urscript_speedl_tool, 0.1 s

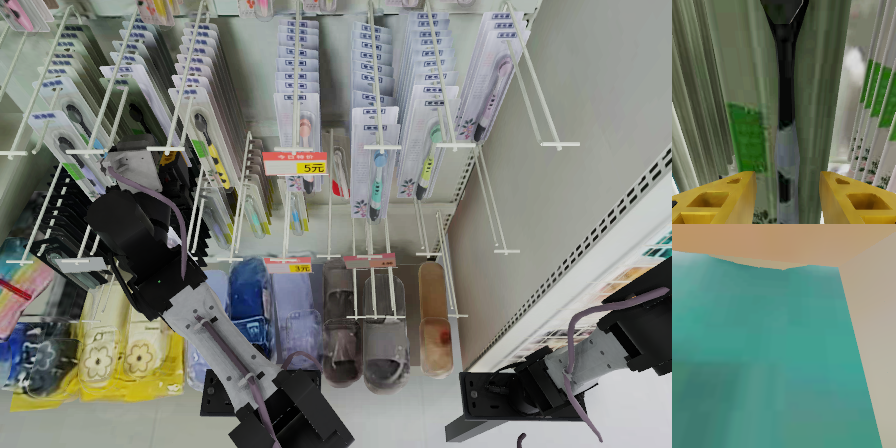R 594 582 412, 2 56 83, 100 2 -4, 94. L -282 565 445, -9 2 100, 100 -1 9, 30. Camera 1371, -2 87 49, 100 2 0

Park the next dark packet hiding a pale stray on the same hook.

speedl(in_tool([0.000, 0.000, 0.000, 0.00, 0.00, 0.00]), a=5) # right
rq_move(0) # right
speedl(in_tool([-0.003, 0.000, 0.001, 0.00, 0.00, 0.00]), a=5) # left
rq_move(172) # left
